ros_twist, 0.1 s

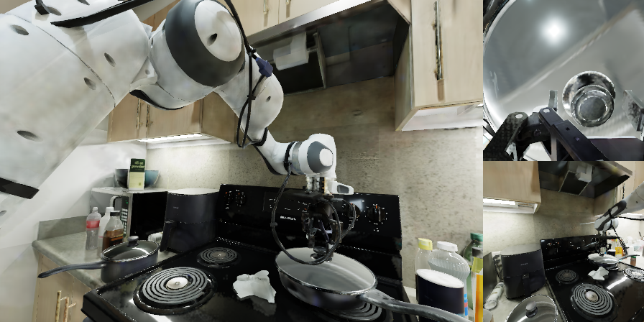R 622 -297 113, -2 1 -100, 71 71 -1, 67. Camera -25 -296 326, 92 37 8, 37 -93 3

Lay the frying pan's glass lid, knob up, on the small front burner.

twist: {linear: {x: 0.000, y: 0.000, z: 0.000}, angular: {x: 0.00, y: 0.00, z: 0.00}}
gripper: {position: 0.056}
